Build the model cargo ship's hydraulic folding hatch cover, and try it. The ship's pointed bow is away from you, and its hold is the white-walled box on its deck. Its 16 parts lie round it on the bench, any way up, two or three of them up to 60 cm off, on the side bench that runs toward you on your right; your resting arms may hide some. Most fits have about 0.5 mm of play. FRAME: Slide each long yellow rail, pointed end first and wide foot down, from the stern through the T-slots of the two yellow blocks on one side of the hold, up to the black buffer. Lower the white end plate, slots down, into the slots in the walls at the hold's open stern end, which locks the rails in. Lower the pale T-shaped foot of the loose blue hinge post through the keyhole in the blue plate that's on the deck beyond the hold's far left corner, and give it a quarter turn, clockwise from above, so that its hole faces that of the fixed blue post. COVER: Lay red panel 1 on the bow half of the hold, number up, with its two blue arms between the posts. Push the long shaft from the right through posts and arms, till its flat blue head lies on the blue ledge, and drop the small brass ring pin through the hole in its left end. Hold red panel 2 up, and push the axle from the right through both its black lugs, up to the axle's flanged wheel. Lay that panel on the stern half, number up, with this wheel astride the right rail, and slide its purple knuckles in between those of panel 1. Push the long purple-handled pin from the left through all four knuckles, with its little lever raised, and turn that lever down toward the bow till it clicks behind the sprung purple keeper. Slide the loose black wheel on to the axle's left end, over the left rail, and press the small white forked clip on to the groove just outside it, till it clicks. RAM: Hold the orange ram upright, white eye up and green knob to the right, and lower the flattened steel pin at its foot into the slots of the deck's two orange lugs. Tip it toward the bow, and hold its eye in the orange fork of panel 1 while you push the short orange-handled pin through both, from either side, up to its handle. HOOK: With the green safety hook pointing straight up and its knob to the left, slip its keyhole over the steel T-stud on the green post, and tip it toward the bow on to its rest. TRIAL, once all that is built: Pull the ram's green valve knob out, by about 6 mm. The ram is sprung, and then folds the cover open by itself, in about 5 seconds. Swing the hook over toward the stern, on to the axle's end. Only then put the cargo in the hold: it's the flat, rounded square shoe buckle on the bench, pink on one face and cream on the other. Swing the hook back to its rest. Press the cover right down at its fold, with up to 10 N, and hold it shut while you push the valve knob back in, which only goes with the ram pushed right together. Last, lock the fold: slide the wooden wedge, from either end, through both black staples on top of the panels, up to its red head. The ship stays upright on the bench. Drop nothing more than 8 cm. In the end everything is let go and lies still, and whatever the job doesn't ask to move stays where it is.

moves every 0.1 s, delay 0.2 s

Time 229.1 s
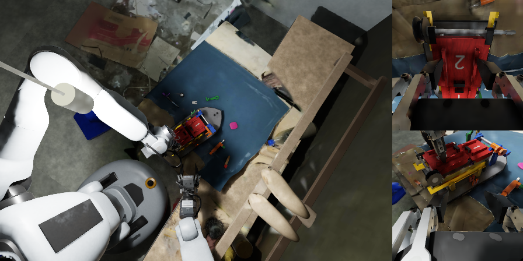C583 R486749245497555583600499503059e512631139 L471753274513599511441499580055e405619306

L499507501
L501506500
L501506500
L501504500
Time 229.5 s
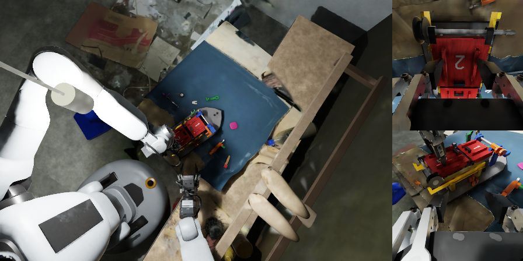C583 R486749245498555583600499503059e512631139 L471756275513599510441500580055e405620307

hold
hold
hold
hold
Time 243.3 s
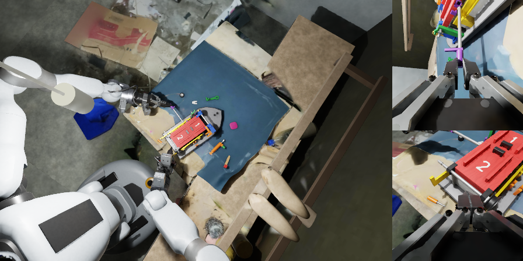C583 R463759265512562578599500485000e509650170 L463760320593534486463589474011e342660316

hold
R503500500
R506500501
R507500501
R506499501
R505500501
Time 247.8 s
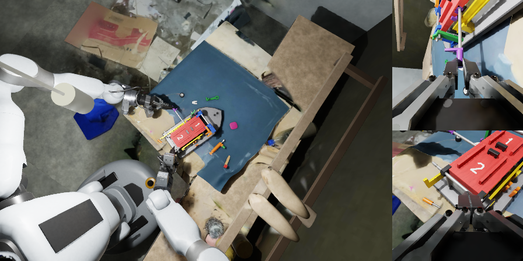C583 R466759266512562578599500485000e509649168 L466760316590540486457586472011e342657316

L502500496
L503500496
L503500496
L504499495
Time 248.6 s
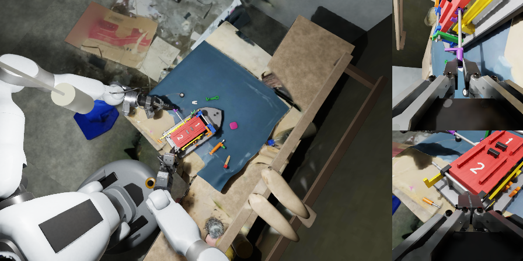C583 R466759266512562578599500485000e509649168 L466760315590541487457586471011e342658316

hold
L499500501
L497500504
L496500505
L495500506
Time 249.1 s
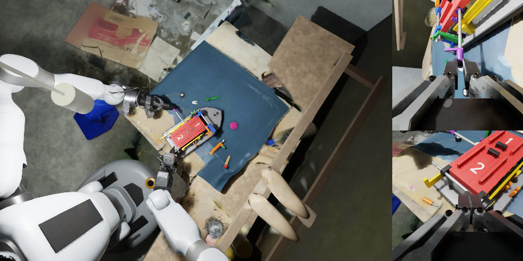C583 R466759266512562578599500485000e509649168 L466760316591540486457586471011e342658316

L495500507501499501490
L496501507
L498500504
L499500502
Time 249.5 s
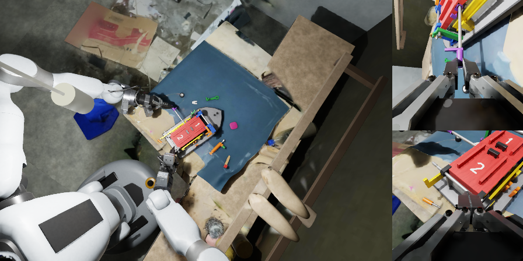C583 R466759266512562578599500485000e509649168 L465760318590541487457586471011e341657316

L499500502
L499500502
L499500502
hold
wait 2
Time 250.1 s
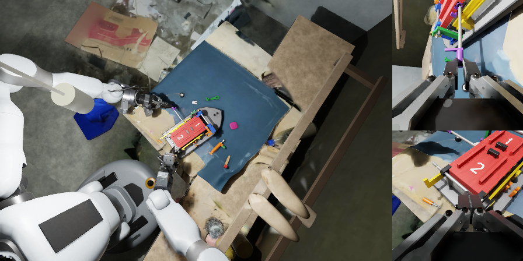C583 R466759266512562578599500485000e509649168 L464760318590541487457586471011e341657316

L500500500
L501500499
L502500497
L502499496
L503499496
L503499496
L503500496
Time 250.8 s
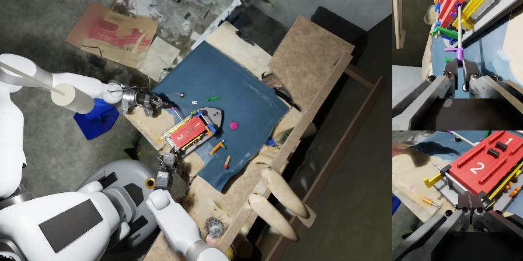C583 R466759266512562578599500485000e509649168 L465760318590541488457586472011e341657316

L503500495
L503500495499500501491
L504500494
L500500500
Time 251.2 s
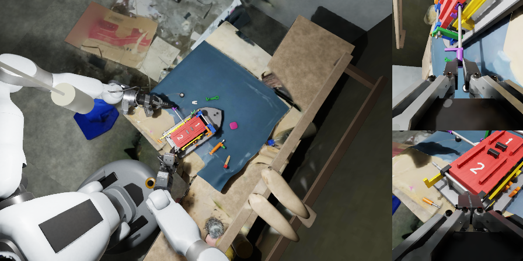C583 R466759266512562578599500485000e509649168 L465760317590542488457585471011e341657316

L500500500
hold
hold
hold
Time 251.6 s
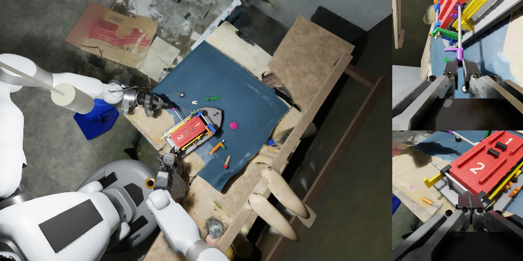C583 R466759266512562578599500485000e509649168 L465760317590542487456585471011e341657316

L502500498
L502500497
L503499495
L504499494
L504499494
L503499495
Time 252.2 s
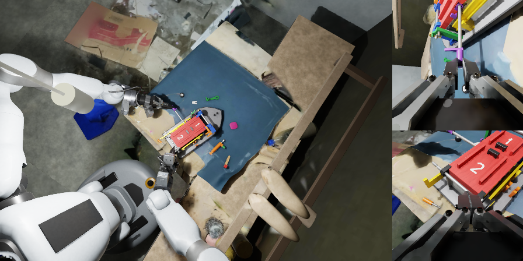C583 R466759266512562578599500485000e509649168 L466760316590542488456585471011e341657316

L503499495
L504499494
L505500493
L506500491
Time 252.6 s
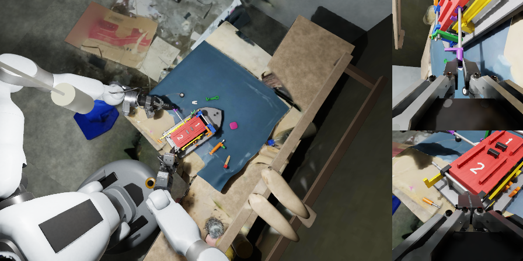C583 R466759266512562578599500485000e509649168 L466760316590542488456585471011e342657316

L505499491
L506499489
L500500500500500500491
hold
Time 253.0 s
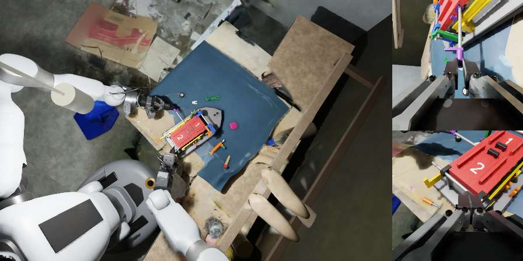C583 R466759266512562578599500485000e509649168 L467760316590543489456585471011e342657316

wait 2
R499500499
R497500499
R497500499
R497500499
R497500499
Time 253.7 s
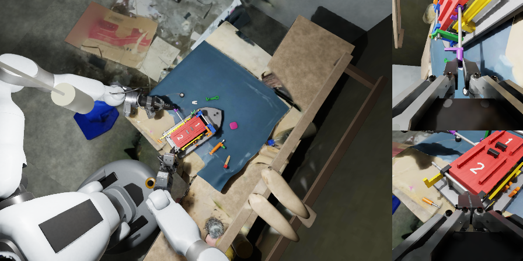C583 R466759266512562578599499485000e509649168 L467760316590542489456585471011e342657316

R497500499
R497500499
R497500500
R498500500
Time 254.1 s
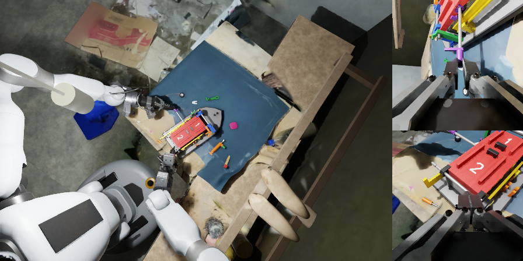C583 R466758266512562578599499485000e509649168 L467760315590542489456585471011e342657316

R498500500
R498500500
R498500500
R498500500
R498500500
R498500500
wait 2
L501500499
L501500499498500500491
L501498499500500501491
L501497500502500502491
L501495498502499502491
L500496498502497501491
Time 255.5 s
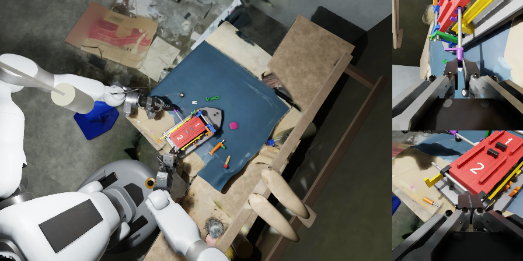C583 R466758266512562578599500485000e509649168 L467760315589544489455585471011e342657316

L500499497500497499491
L500501498498497498491
L501502499498499499491
L503502500498501499491
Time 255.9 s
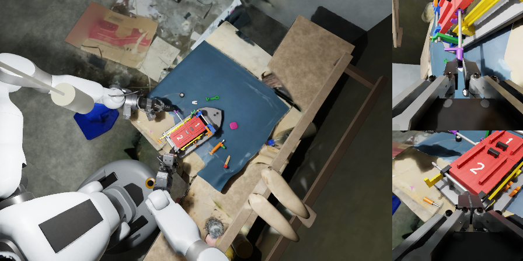C583 R466758266512562578599500485000e509649168 L467759314590544492456585470011e341657316

L504500499500502500491
L504499499
L505498497
L506499495
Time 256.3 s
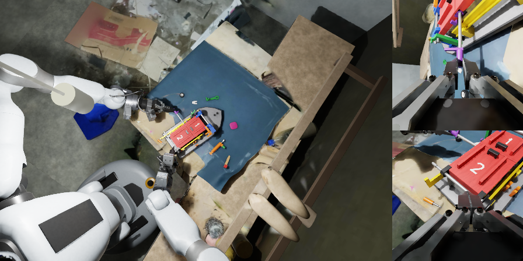C583 R466758266512562578599500485000e509649168 L468760313590544491456584470011e342657316

L505499496
L505499496
L505499495
L504499496
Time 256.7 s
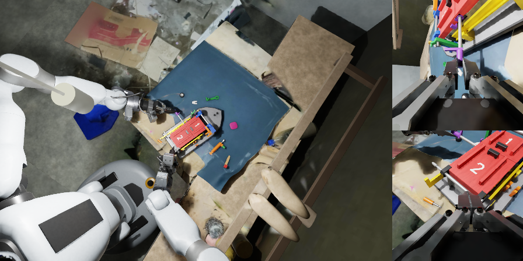C583 R466758266512562578599500485000e509649168 L469760311590544490456585470011e343658316

L504499496
L505500495
L504500496
L504500496
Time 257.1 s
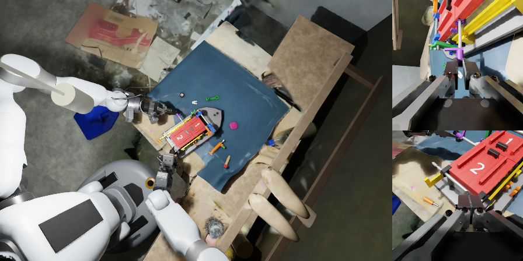C583 R466758266512562578599500485000e509649168 L471760309590543490456585470011e344658317

L505500495
L504499496
L504499496
L504500495
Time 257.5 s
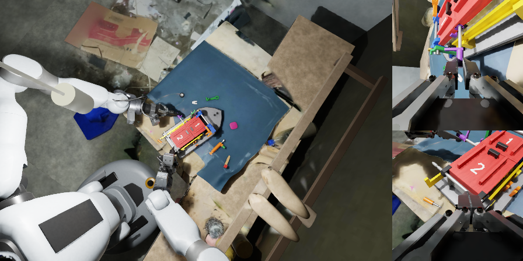C583 R466758266512562578599500485000e509649168 L472760307590543490456585470011e345659317

L504500496
L504500497
L504500496
L504499496
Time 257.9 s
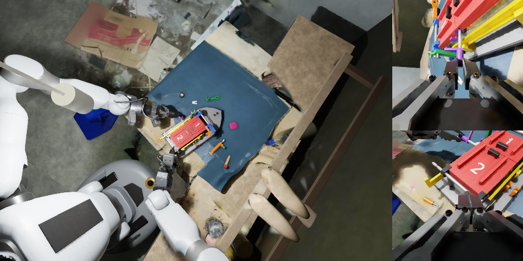C583 R466758266512562578599500485000e509649168 L473760305590543490456585470011e346659317

L503500497
L503500497
L503500497
L503499498
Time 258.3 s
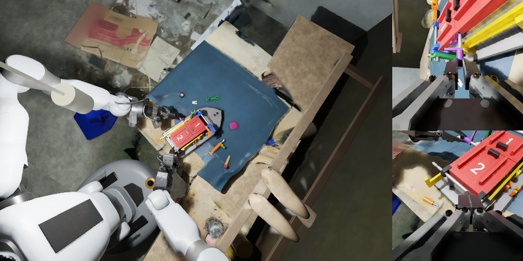C583 R466758266512562578599500485000e509649168 L474760304590543490456585471011e347659317

L503499498
L503500498
L503500497
L503500498
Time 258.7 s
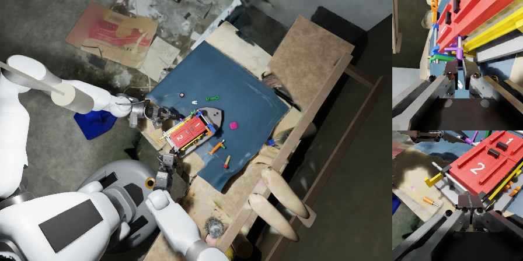C583 R466758266512562578599500485000e509649168 L475760303590543490456585470011e347660317

L503499497
L503499497
L504499496
L504499495
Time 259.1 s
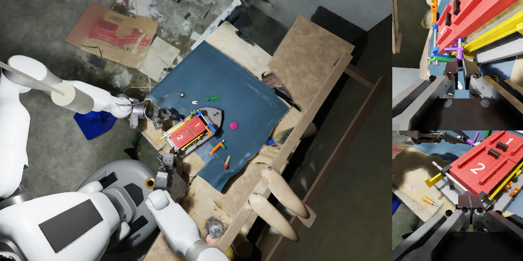C583 R466758266512562578599500485000e509649168 L475760302590544491456585470010e348660317

L505499495
L504499496
L503500497
L503499497
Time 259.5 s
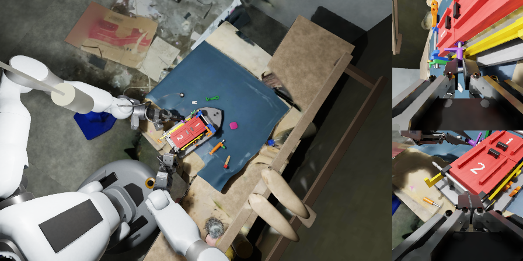C583 R466758266512562578599500485000e509649168 L477760301590544491456585470010e348660317

L504499496
L504499495
L500500500
hold
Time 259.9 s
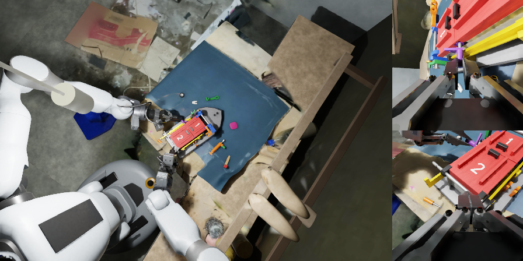C583 R466758266512562578599500485000e509649168 L477760301589544491456585470010e349661317

hold
hold
hold
hold
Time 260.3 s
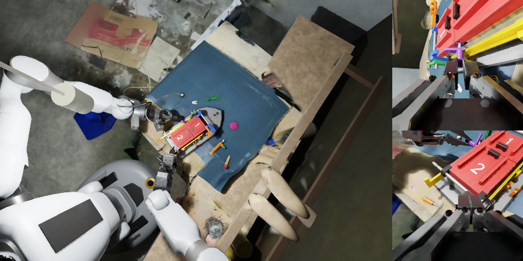C583 R466758266512562578599500485000e509649168 L477760301590544491456585470010e349661317

R501500500
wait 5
L501499501498501498491
L501499501500501500491
L501499500503501503491
L502498499503498502491
L501498499503496501491
L500499498500496500491
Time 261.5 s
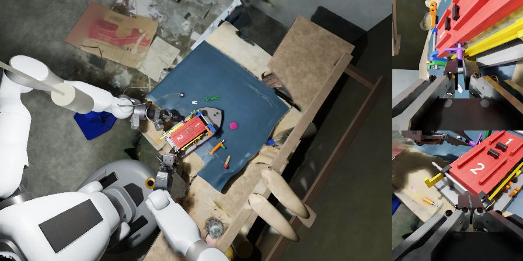C583 R466758266512562578599500485000e509649168 L477760301589545491455585472010e349660317

L501500497497497498491
L501500498497499498491
L501501498497501498491
L501501499498502499491
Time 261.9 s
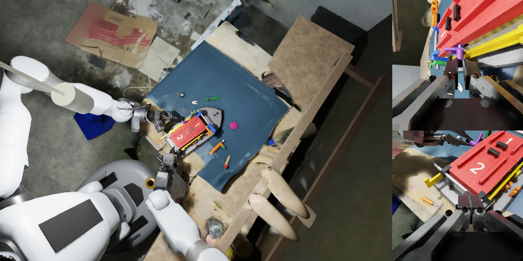C583 R466758266512562578599500485000e509649168 L477760300590543494457585469010e349661317

L501502500500503501491
L502501499502502502491
L502500499503501502491
L501499498502499501491
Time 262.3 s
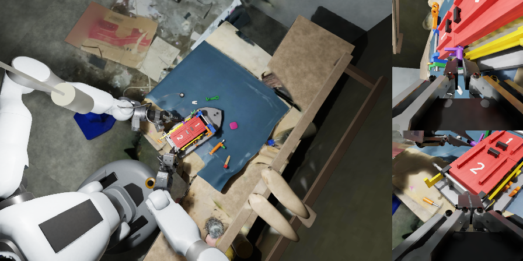C583 R466758266512562578599500485000e509649168 L478760300590543491456585470010e349661317

L501499498
L502499498500499500491
L502499497499499499491
L502499497
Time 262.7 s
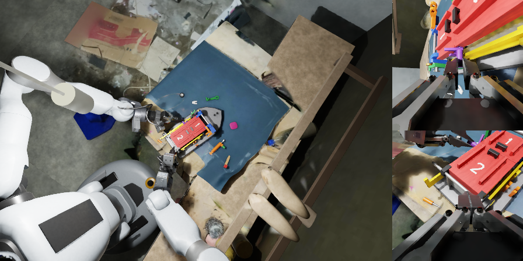C583 R466758266512562578599500485000e509649168 L478760300589544493456585471010e349661317

L503499497
L503499496
L503499496
L500500500
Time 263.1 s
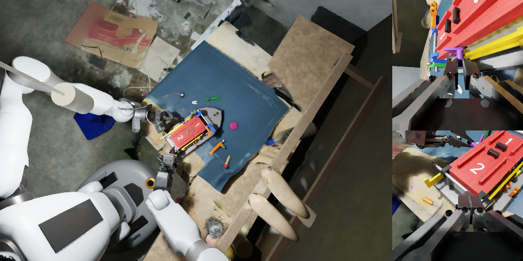C583 R466758266512562578599500485000e509649168 L478760299590544493457585470010e349661317

hold
hold
hold
hold
L501500499497500503491
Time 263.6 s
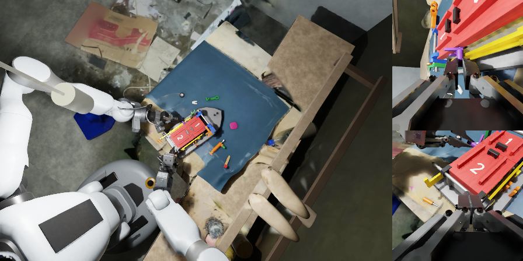C583 R466758266512562578599500485000e509649168 L478760299590543493457585470010e349661317

L501500499494500506491
L501499499494501508491
L500500500500500500491
L500500500500500500491
hold
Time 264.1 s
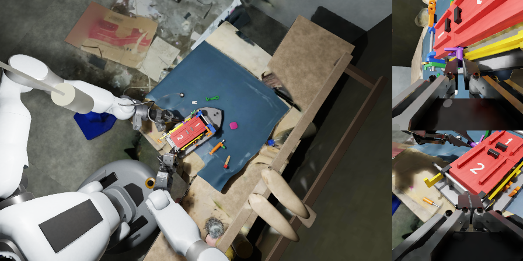C583 R466758266512562578599500485000e509649168 L478761299587548490452581466010e349660317

hold
hold
hold
L500499499497500504491
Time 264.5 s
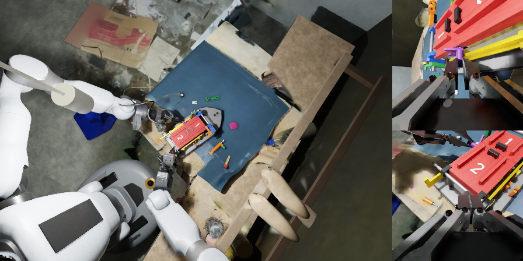C583 R466758266512562578599500485000e509649168 L478761299586549489450579464010e349659317

L499499499495501508491
L499498499494501508491
L499498499494501508491
L499498499494501508491
L499498499494501508491
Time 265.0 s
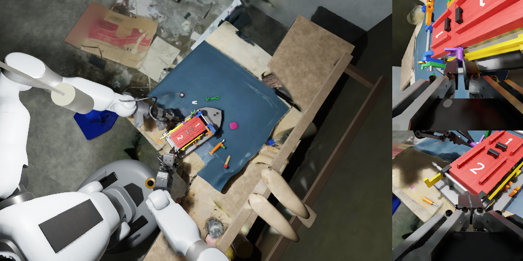C583 R466758266512562578599500485000e509649168 L477761299581557485442570458010e350657318

L499499499494500508491
L500500499494500509491
L500500499494501509491
L500500499494501508491
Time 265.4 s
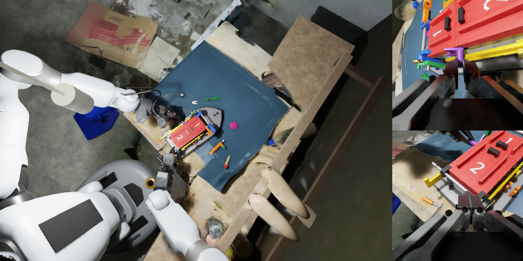C583 R466758266512562578599500485000e509649168 L477761299573565479435559452010e351654318

L500499499494500508491
L500499499494500509491
L500499499494500509491
L500500499494500508491
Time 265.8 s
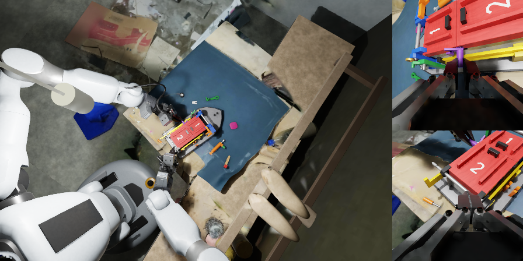C583 R466758266512562578599500485000e509649168 L476761298565571473428546448010e354653319

L500500499494501508491
L500500499494501508491
L500499499494500508491
L500499499494500509491
